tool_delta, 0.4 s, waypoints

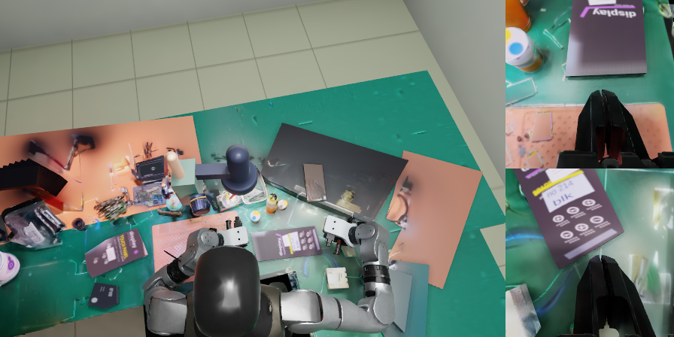R 226 1018 229, -53 83 17, 32 0 95, 0. L -17 1033 209, 65 75 9, 15 -1 -99, 0. Camera 1066, 1 91 40, 100 -1 0

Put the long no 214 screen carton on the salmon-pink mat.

R492499513509504490500 L501504502499499501500
